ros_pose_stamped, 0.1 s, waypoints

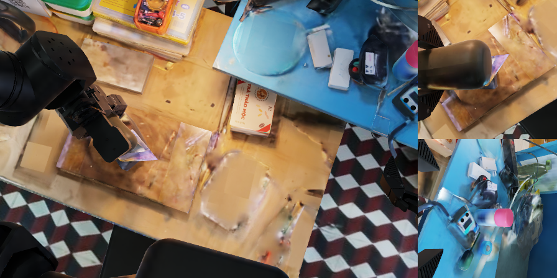R 382 -336 296, 80 22 -56, 29 -96 3, 108. L 305 273 230, 11 1 -99, -76 65 -8, 57. Camera 157 12 1169, 17 4 -98, 25 -97 0
right_pose: {position: {x: 0.3821, y: -0.3360, z: 0.2956}, orientation: {x: -0.874, y: -0.135, z: -0.464, w: 0.055}}
right_gripper: {position: 0.1078}
left_pose: {position: {x: 0.3050, y: 0.2732, z: 0.2301}, orientation: {x: -0.419, y: 0.906, z: -0.020, w: 0.051}}
left_gripper: {position: 0.0572}

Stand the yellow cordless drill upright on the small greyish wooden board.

left_pose: {position: {x: 0.3303, y: 0.2863, z: 0.2329}, orientation: {x: -0.365, y: 0.929, z: -0.024, w: 0.054}}
left_gripper: {position: 0.0168}
